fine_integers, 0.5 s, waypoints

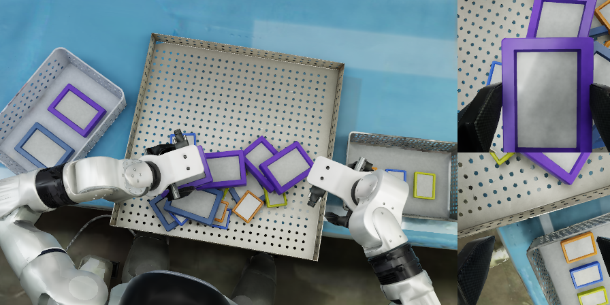R 276 -204 101, 7 17 -98, 98 -21 3, 85. L 250 74 96, 34 -39 -85, -84 -53 -9, 65. Camera 135 -35 966, 19 5 -98, 25 -97 0
27588,-20399,10102,-23625,-19223,-2432,8480,24977,7382,9559,24869,-14236,7563,6543

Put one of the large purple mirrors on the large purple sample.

26455,-14757,8152,-22298,-21968,-2533,7988,32755,13551,9396,27675,-11552,9555,5148
